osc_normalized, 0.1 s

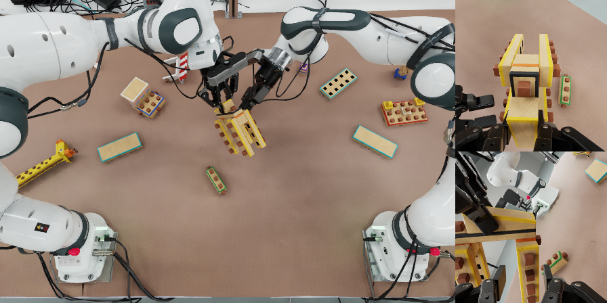R 377 -19 187, -78 58 -23, 48 32 -82, 50. L 351 38 259, -43 -25 -87, -63 77 9, 32. Camera -89 23 1038, 35 1 -94, 0 -100 -1

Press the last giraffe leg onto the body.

[0.015, -0.010, 0.004, 0.034, 0.025, -0.032, -0.11, 0.000, 0.000, 0.000, 0.000, 0.000, 0.000, 0.99]
